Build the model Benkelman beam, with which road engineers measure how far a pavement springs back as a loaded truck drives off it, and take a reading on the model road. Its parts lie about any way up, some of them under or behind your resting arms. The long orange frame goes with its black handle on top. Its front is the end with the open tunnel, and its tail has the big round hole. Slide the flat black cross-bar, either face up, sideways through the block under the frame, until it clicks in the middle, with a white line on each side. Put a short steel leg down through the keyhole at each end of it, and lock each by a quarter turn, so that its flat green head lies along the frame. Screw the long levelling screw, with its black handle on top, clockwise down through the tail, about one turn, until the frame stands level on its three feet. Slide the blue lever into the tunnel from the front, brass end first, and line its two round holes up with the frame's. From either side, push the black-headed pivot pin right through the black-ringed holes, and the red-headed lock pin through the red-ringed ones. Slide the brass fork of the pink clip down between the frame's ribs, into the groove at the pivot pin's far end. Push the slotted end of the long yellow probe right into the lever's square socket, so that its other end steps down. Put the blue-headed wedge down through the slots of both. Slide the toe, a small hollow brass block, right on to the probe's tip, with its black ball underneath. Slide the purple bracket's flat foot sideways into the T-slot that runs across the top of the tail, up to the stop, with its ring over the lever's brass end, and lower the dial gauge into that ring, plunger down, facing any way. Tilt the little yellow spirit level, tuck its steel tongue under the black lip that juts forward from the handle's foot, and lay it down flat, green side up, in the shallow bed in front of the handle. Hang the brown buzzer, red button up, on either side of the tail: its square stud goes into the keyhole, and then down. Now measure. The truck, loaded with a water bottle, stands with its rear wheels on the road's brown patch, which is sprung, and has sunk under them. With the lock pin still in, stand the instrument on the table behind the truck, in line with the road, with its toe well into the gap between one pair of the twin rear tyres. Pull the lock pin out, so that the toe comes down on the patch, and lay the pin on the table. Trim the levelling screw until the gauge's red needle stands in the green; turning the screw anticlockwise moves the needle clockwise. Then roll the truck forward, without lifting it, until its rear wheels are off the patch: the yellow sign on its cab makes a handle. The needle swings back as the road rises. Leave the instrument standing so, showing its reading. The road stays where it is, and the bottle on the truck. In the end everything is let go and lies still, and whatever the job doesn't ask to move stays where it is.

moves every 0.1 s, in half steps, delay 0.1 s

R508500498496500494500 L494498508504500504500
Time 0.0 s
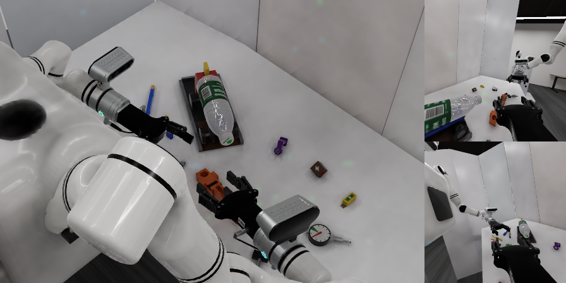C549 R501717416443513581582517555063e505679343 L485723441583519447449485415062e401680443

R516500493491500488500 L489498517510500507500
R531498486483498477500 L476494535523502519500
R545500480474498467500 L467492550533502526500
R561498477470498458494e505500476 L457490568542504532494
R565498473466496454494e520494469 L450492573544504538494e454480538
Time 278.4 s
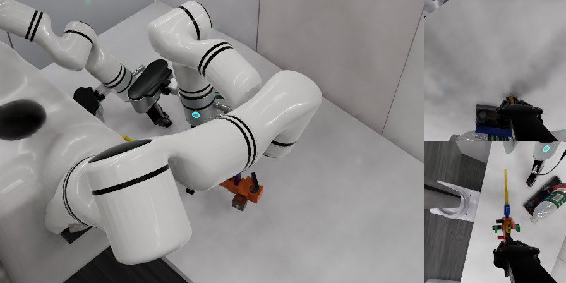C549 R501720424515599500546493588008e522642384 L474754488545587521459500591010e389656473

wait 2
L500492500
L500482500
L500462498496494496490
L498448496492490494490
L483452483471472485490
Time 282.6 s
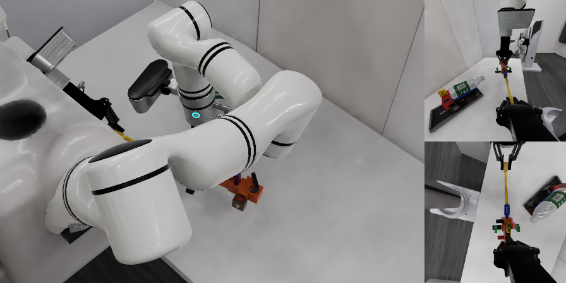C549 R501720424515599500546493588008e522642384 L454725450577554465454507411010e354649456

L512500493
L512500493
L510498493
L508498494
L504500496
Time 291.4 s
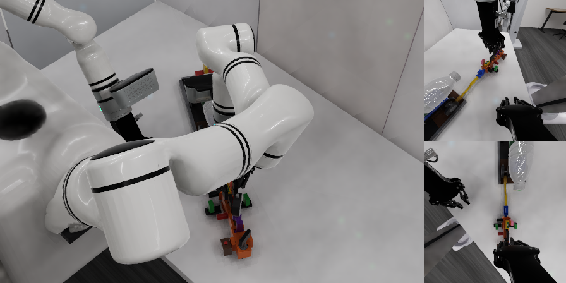C549 R509734420503598483597501524014e519647383 L468745440538581456431493428016e392648478

R500454506502488500500 L485460521496492504500
R496470500504456504500 L517468515479466513500
R494488494506428504500 L548482506463442522500
R489504487504414504500 L572490494453432526500
R489510487504406504500 L575494488447432529500
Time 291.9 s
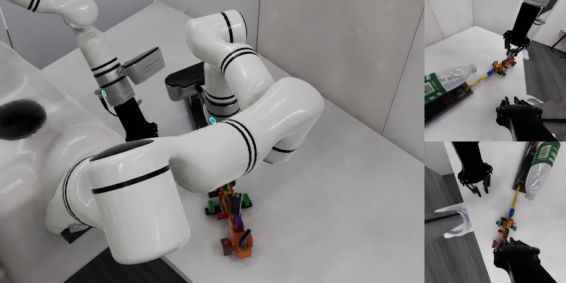C549 R507727421507599488579502561014e523644382 L473738443543577453458470414016e392646479

R489514487504404502506 L577494486443432529506
R491514486504406500506e515516475 L577494484444434531506
R491514488504408498506e511516477 L567508477459456522505
R489516487502408496500 L554520469475476511500e543542472
R496528492502436496500 L532522468488490505500e529534474
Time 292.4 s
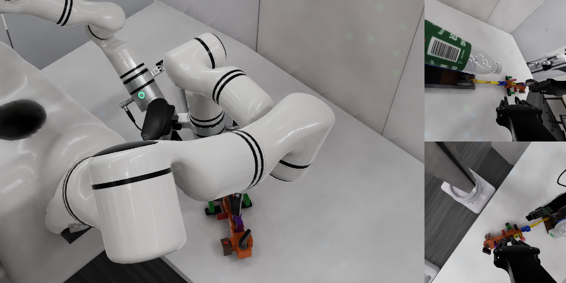C549 R503731418511599500501500600020e526646377 L491738440552567447514432428022e404653475

R504540496502462498500 L519520475
R506538498500482498500 L507514490
R504530500 L502506498
R500516502
R498506498
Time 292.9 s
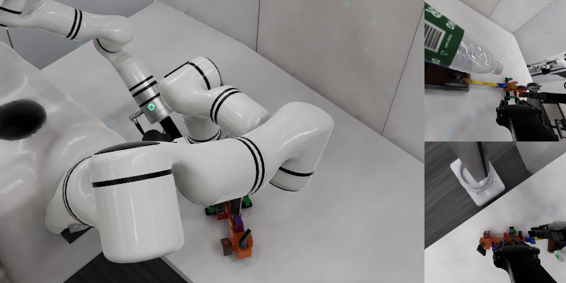C549 R504738417513599503476500597021e527648375 L495741436553566446517430431022e407658472

hold
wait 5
R502510500 L504506496
R502520502 L509514489
R504534502 L517522479498500500500
R504542502498500500500 L521528473
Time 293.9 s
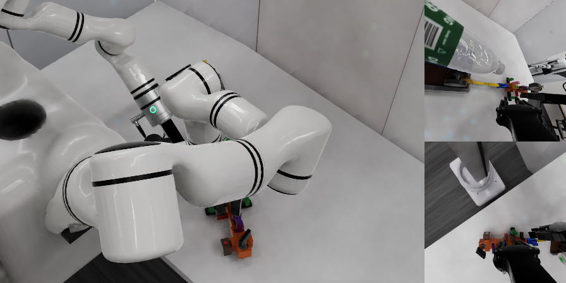C549 R504742417513599503476500597021e526650374 L496744436553566447517430431022e409659471

R504538500 L523524473
R502532500 L521516475
R502522500 L515510483
R500512500 L509506487
R500506502500500500495 L506502494498500498493
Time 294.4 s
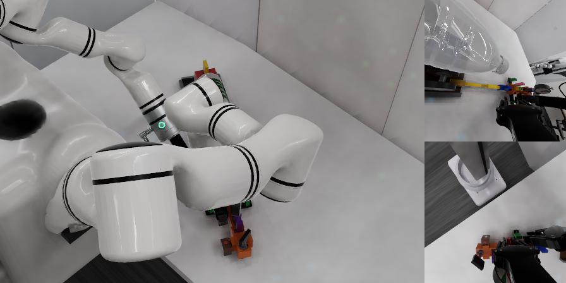C549 R505749417513599502476501597021e524653374 L500749431552566446517430431022e414663466

R500504500500498500495 L504498496498500498493
R502502500500498500493 L504498498498498500492
L504498496
R502500500500500500484 L502498496498500500485
R502500500500500500486 L502500498500500500486
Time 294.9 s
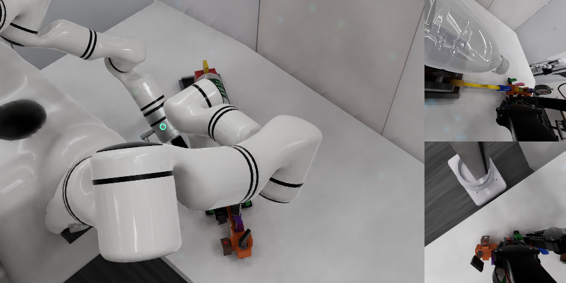C549 R505750417513599502475501597013e524654374 L501749431553565446517429432012e415663465

R502500500500500500489 L502500500500500500489
R502500500500500500489 L500500500500500500489
R502500502500500500489 L500500500500500500489
hold
hold
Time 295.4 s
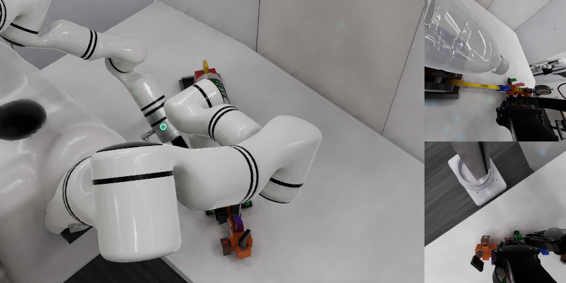C549 R505750417513599502475501597011e524654374 L501749430553565446517429432011e415663465

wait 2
R498500500
hold
R492500498
R488500497
R484500497
R482500497
R480500495
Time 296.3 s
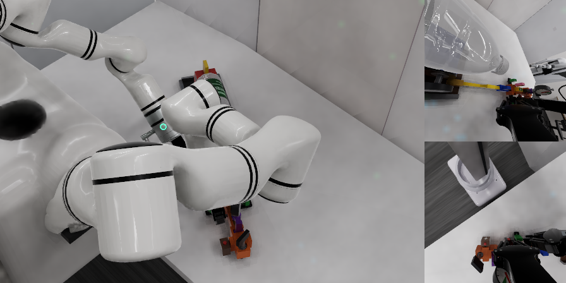C549 R503750417513599502476501597011e523654374 L501749430553565446517429432011e415663465

R480500495
R478502495
R476502495
R472504493498500502490
R472506493498500506490
